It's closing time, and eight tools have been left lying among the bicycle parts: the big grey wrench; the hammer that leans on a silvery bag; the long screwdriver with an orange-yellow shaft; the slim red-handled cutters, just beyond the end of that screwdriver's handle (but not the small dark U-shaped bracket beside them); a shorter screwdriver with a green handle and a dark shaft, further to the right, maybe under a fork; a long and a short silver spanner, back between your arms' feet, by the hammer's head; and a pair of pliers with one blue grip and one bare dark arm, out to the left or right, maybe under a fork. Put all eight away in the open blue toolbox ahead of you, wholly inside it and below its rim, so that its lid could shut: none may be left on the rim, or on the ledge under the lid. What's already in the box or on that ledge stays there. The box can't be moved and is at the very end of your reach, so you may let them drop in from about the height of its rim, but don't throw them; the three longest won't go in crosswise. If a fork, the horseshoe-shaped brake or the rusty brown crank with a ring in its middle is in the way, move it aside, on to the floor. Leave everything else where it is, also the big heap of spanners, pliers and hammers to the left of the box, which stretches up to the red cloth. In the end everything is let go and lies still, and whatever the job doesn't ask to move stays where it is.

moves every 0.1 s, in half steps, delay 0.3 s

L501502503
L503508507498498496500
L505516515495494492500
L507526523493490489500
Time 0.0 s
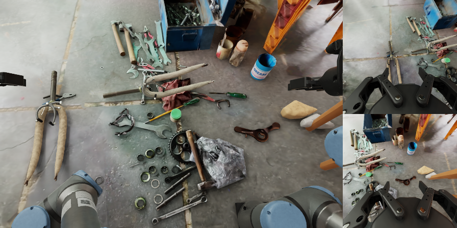C562 R609626345499588547600501501087 L388623340499586550600501501087

L512532533492488486500
L517542541489486484500
L525554548487484483500
L531562552484480481500
L541570556484478481500
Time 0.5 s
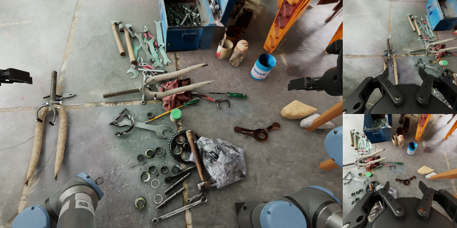C562 R609626345499588547600501501087 L390628345504589546599492508087

L550578556481476481500
L561586558479476485500
L570594557476474485500
L580602554475472487500
L587604549476472490500
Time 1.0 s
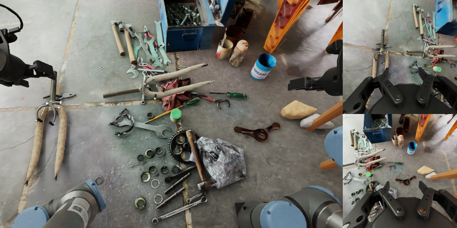C562 R609626345499588547600501501087 L400644358510593534594480527087

L594610541476472493500
L598612534477472495500
L602614525479472499500
L606612515480472502500
L604608507482474503500
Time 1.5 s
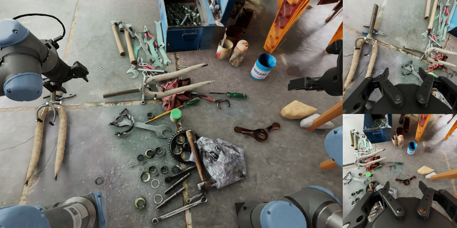C562 R609626345499588547600501501087 L420668368511598518584481550087

L599604500482474506500
L591600493484476507500
L586592487487478506500
L575582485490482505500
L564570483493486507500
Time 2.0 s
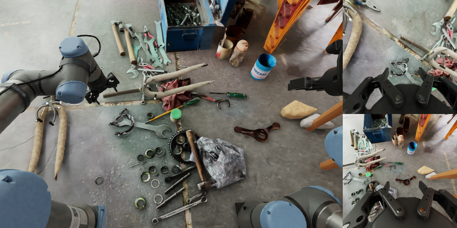C562 R609626345499588547600501501087 L442692370506600506572492569087

L552556485493488507500
L538542488497490505500
L523526493498494503500
L509512496
L503504499
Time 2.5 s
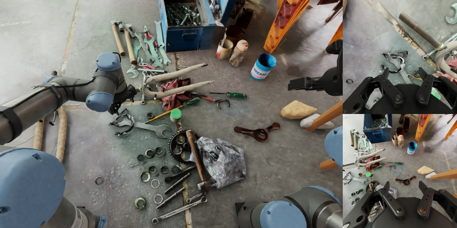C562 R609626345499588547600501501087 L456707366501600500564499577087

hold
hold
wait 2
L501512498500506500460
L502524497500514500460
L503532495500520500460
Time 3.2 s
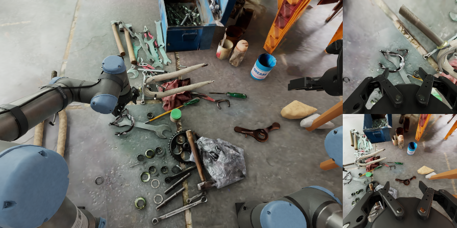C562 R609626345499588547600501501087 L458708366500600500563500578087

L503532495500516500472
L503528495500510500488
L502526497500508500495
L503522499500506500500
L501522498
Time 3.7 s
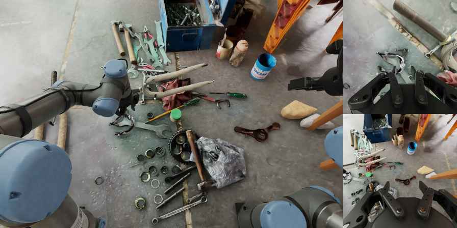C562 R609626345499588547600501501087 L458714365500600500571500571042

L501520498
L501518498
L500516500498502499500
L501516498
L501514498
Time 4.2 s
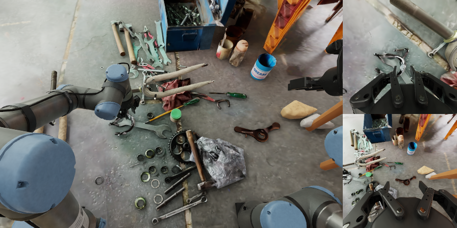C562 R609626345499588547600501501087 L458719365500600500572500569042

L500512500
L500510500
L500510500
L501508498
L501508498
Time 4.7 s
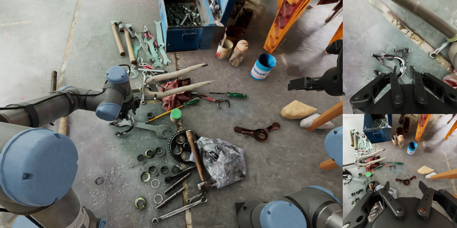C562 R609626345499588547600501501087 L458721365500600500573500568042

L501508498
L500508500
L500508500
L500506500
L501506498
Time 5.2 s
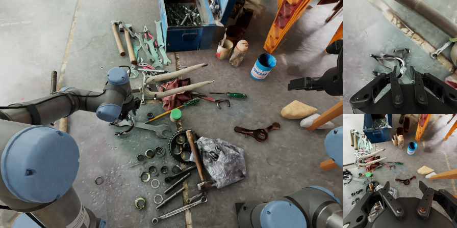C562 R609626345499588547600501501087 L458723365500600500573500568042

L501506498
L501508498
L500508500
L500506500
L500506500
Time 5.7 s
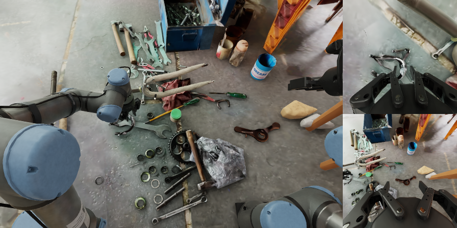C562 R609626345499588547600501501087 L458724365500600500573500568042

L499506497
L499506497
hold
hold
hold
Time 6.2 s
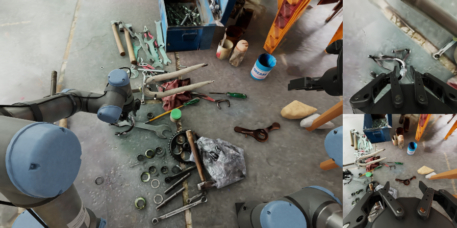C562 R609626345499588547600501501087 L458725365500600500573500568042

hold
L500500500500500500460
L500500500500500500460
L500500500500500500460
L500500500500500500475
L500500500500500500481
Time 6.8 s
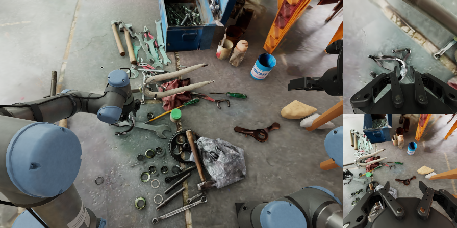C562 R609626345499588547600501501087 L458726365500600500573500568025

L500500500500500500481
L500500500500500500481
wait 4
L500488500
L500476500
L501468503
L501466503
L501466503
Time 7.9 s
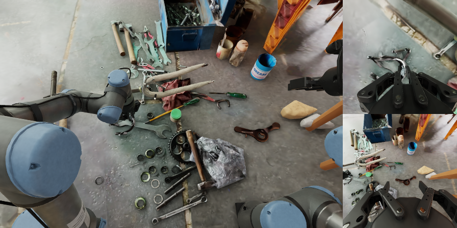C562 R609626345499588547600501501087 L458724364500600499573500568019

L499464502
L501464503
L501464503
L501466503
L502478501
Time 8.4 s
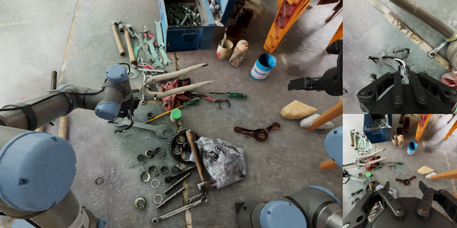C562 R609626345499588547600501501087 L458717364500600499573500568019

L502490501
hold
hold
hold
hold
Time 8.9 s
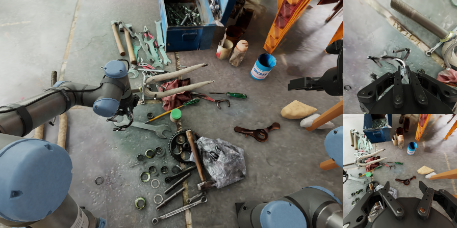C562 R609626345499588547600501501087 L458713365500600499573500568019

hold
L492500486
L477506446502504501490
L455518390500506500490
L443528348500508500490
L442536333500506500490
L454536350500506500490
L468528396
L485514451
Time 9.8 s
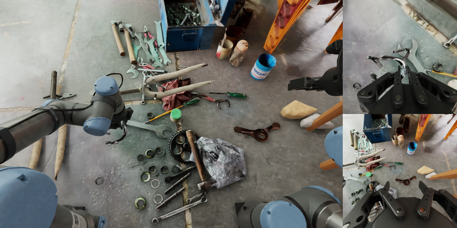C562 R609626345499588547600501501087 L450718341500600500576500565019

L496504488
hold
hold
hold
L500506500
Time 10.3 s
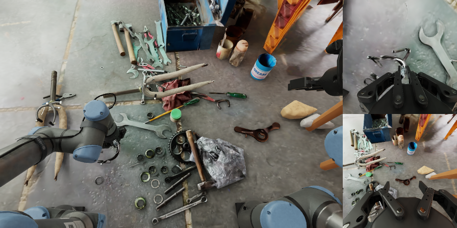C562 R609626345499588547600501501087 L446721328500600500577500564019

L500510500
L500512500
L499510497
L501508498
L501508498
L500508500
L500508500
L498508499
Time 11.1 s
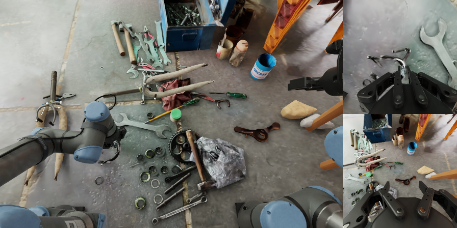C562 R609626345499588547600501501087 L446723328500600500577500564019

L499508497
L499506497
L501506498
L500506500
L500508500
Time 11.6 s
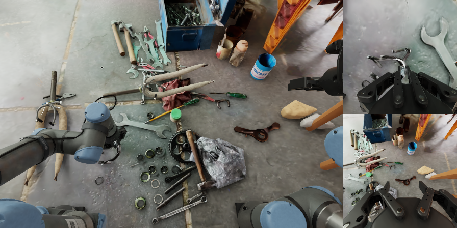C562 R609626345499588547600501501087 L446724328500600500577500564019

L501508498
L501508498
L501506498
L500504500
hold
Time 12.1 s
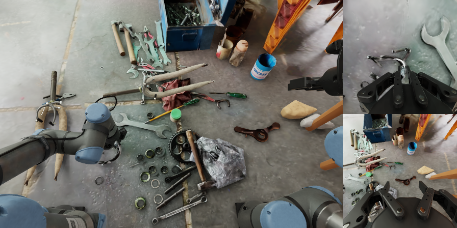C562 R609626345499588547600501501087 L446726328500600500577500564019

hold
hold
L501500498500502500522
L500500500500502500522
L500500500500502500522
L500498500500500500513
